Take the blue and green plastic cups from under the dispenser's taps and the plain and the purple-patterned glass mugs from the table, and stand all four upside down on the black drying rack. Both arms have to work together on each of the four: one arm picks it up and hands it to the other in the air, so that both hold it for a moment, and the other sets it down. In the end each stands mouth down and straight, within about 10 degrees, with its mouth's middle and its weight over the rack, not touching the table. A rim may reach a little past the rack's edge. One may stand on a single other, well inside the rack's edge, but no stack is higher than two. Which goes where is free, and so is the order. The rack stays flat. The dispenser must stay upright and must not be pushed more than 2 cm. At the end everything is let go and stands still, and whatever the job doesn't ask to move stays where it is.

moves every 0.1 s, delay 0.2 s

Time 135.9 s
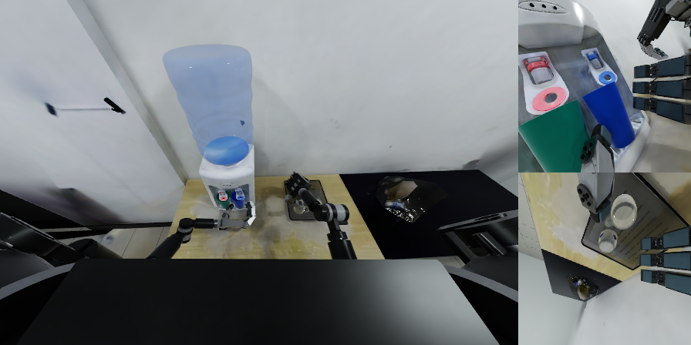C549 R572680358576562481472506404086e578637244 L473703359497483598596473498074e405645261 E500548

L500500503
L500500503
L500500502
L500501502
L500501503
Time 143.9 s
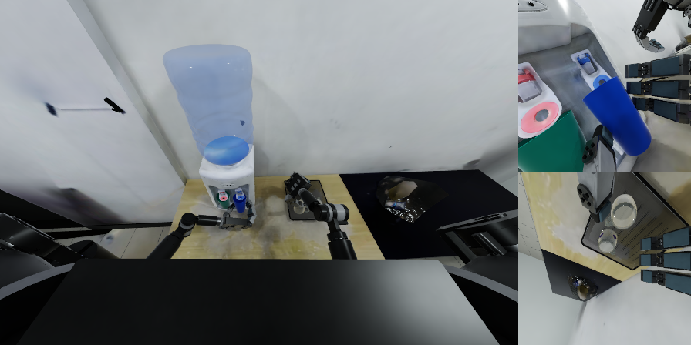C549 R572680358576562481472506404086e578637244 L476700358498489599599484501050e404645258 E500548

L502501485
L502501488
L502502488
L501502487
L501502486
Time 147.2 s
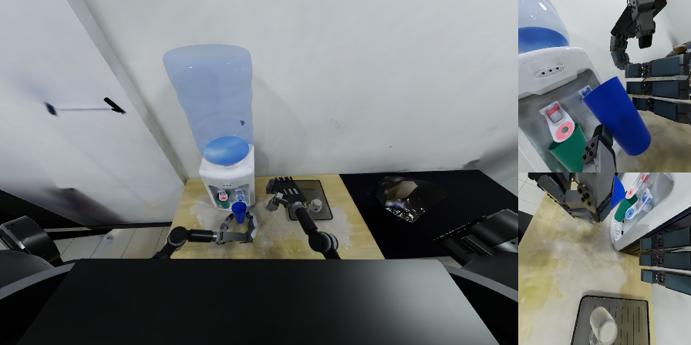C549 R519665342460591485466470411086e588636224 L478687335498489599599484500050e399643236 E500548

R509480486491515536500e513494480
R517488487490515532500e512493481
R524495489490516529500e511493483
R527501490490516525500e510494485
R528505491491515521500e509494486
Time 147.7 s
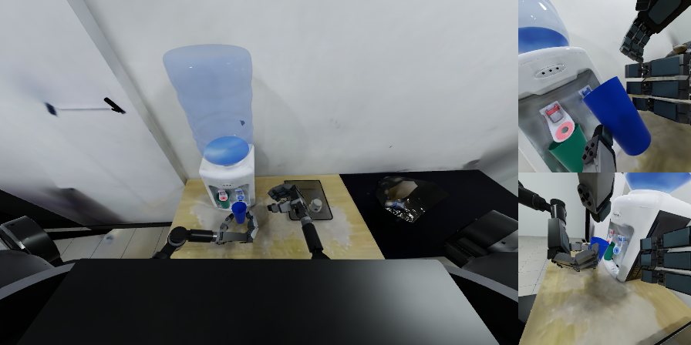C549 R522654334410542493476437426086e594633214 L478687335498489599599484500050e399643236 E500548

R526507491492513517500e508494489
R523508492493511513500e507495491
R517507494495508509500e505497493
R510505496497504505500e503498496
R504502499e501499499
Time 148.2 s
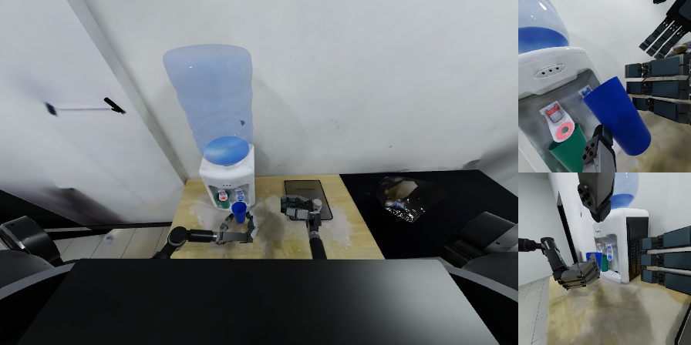C549 R535656329401509513485420442086e598630207 L478687335498489599599484500050e399643236 E500548

hold
hold
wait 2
L503497501499499498500e501500500
L511488502499497493500e504500499
L520477503498494487500e508499497
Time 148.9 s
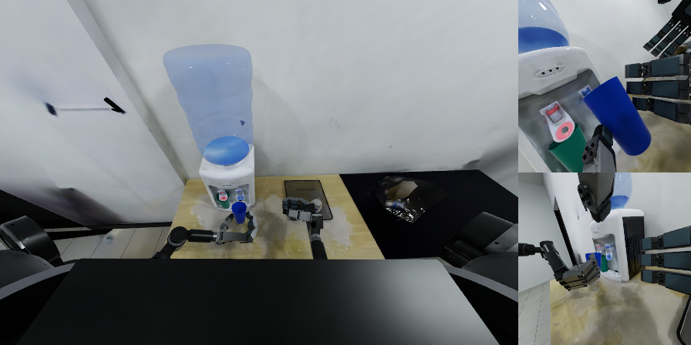C549 R537657328401507515486418444086e599629206 L478687335498490599599484500050e400643235 E500548

L527468504495492481500e512498496
L530461506493489476500e515497495
L529458507490487473500e516496494
L527459506486486471500e518496494
L524464506483486471500e519495494
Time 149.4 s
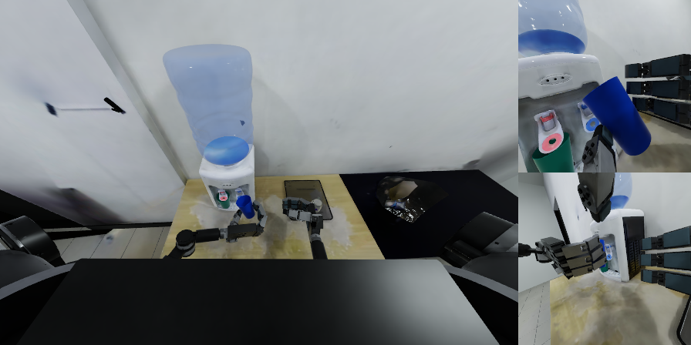C549 R537657328401506515486418444086e599629206 L490672337482502598587455517050e405642233 E500548

L522472505481486471500e519494495
L521480501479488473500e519494495
L521488497476490475500e518494495
L522495494477492479500e516494496
L523499491479495482500e514494497
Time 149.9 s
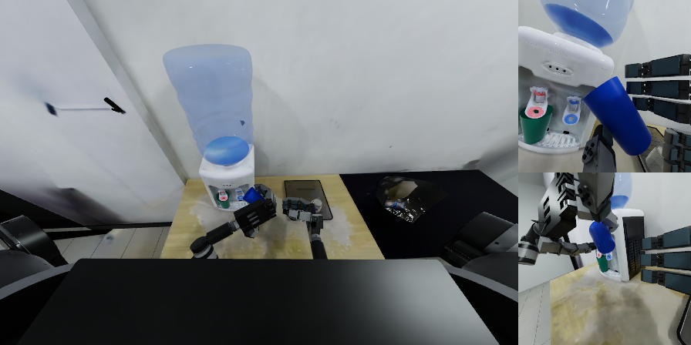C549 R537657328401506515486418444086e599629206 L503656339471548583547432556050e415639230 E500548

L520501490482496486500e512495497
L516501491487498490500e509496498
L510502494492499494500e505498499
L504500498497499498500e502500500
hold
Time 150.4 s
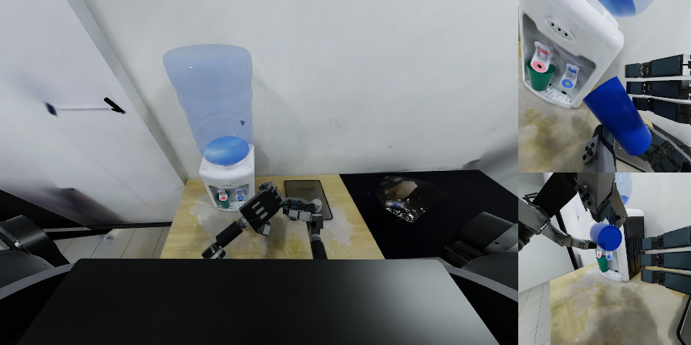C549 R537657328401506515486418444086e599629206 L513656334482578560525445580049e421636229 E500548

hold
hold
hold
R490500501e496504506
R470500503500502500500e487511518
R457500504e480515528
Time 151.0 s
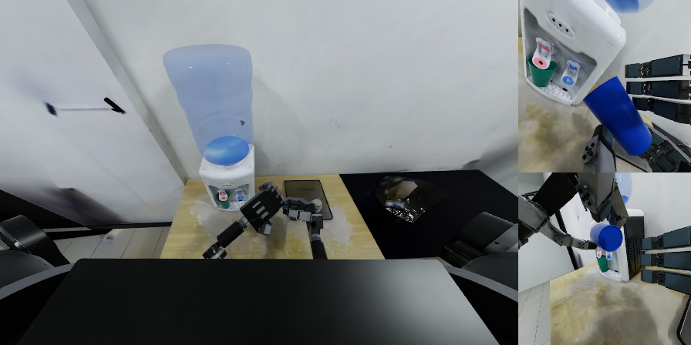C549 R536657328401507515486418444086e598630207 L514656334483580558524447581049e422636229 E500548

R466501503500502500500e483512523
R484499502e492505511
R497498501
hold
hold
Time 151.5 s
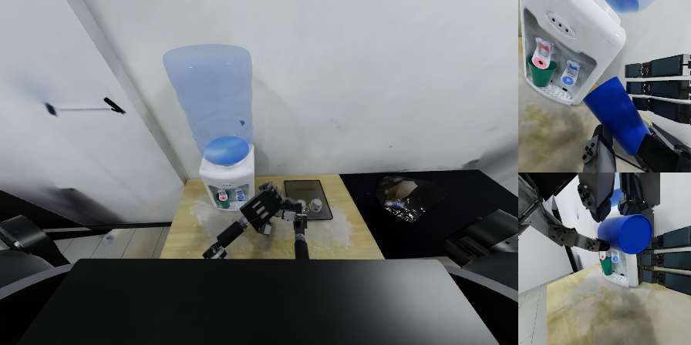C549 R522657329402506517485419444086e593634216 L514656334483580558524447581049e422636229 E500548

hold
R500501501500500500460
R500502502500500500460
R500503501500500499496 L498501501
R500502501500500499493
R499502501500499500505
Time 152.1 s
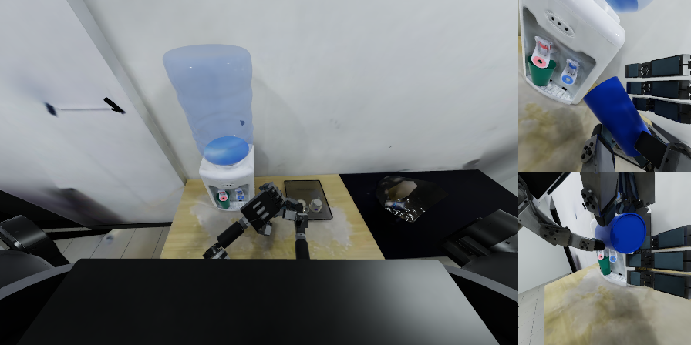C549 R523658330402506518484419444042e593635216 L514656333483580558524447581050e422636229 E500548

R500502502e505505506
R500502501e504505506
hold
hold
hold
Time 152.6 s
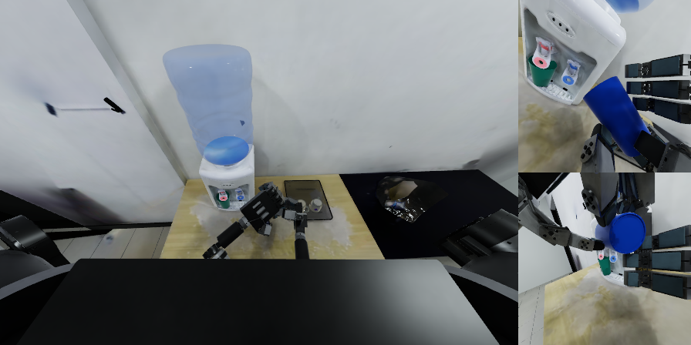C549 R522658331402506517485418444039e594635218 L514656333482580558524447581050e422636229 E500548

hold
R500500500500500500533
R500500500500500500533
R500500500500500500508
hold
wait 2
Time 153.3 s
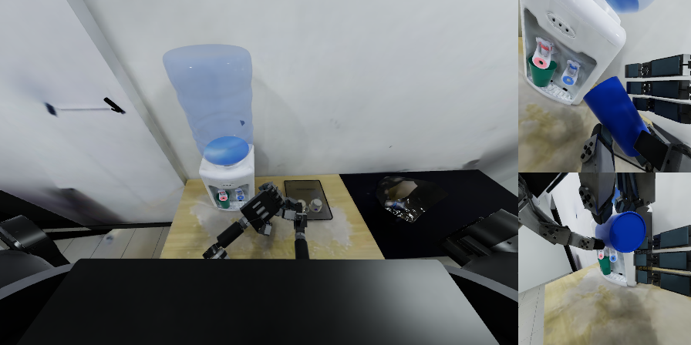C549 R522658331402507517485419444071e594636218 L514656334482580558524447581050e422636229 E500548

hold
R500501499
R499501498
R499501498
R500502498
R500502497
R500501497
R500501498
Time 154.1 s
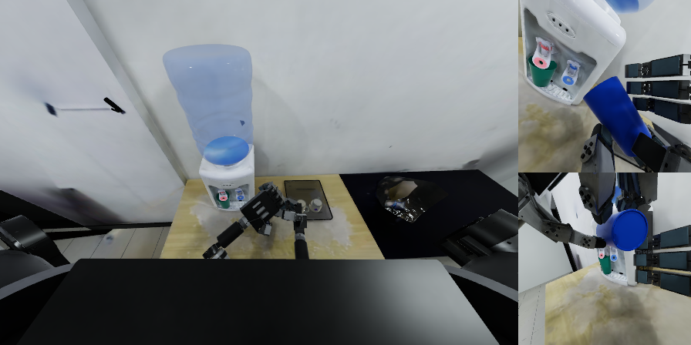C549 R522659330402507517485418444071e594636218 L514656334482580558524447581050e422636229 E500548

R500501498e503503504
R500502499500500500470e504504505
R501502501500501500470
hold
hold
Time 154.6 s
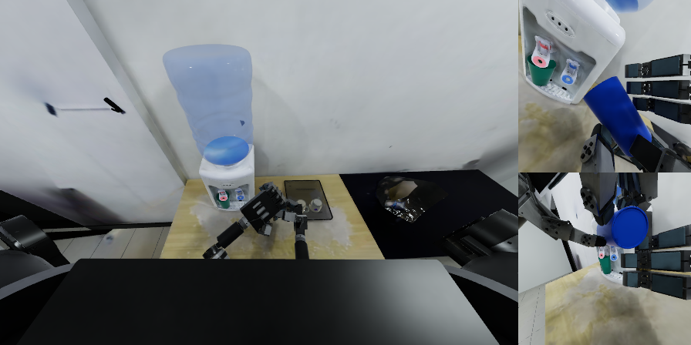C549 R523659329402506517485419444041e595636218 L514656333483580558524447581050e422636229 E500548

hold
hold
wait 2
L500501500500500500540
L500502499500500500540
L500501498500501500524
